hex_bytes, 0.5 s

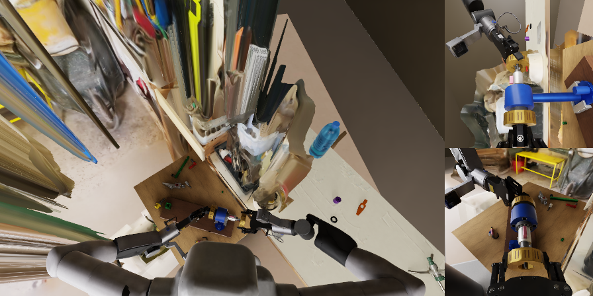R 95 1105 243, -84 49 23, 27 1 96, 58. L -60 1103 284, 84 1 54, -1 100 -1, 24. Camera 1202, 1 88 47, 100 -1 0

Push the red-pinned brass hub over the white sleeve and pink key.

83B801863800800800C3A800800800800800800FFF
